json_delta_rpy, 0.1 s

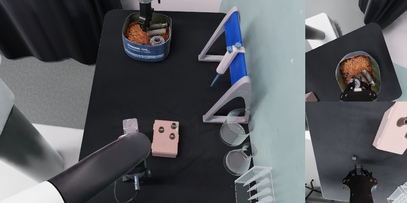R 465 -114 50, 0 0 -100, 97 25 0, 16. L 421 455 126, 1 0 -100, 31 95 0, 17. Camera 533 -286 888, -6 48 -88, 99 12 0

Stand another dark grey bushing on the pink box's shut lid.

{"right": {"position": {"x": 0.0, "y": -1.7, "z": -0.3}, "rotation": {"roll": -0.2, "pitch": 0.0, "yaw": -5.9}, "grip": 0.00}, "left": {"position": {"x": -7.9, "y": -4.1, "z": 0.0}, "rotation": {"roll": 0.2, "pitch": 0.3, "yaw": -5.7}, "grip": 0.18}}
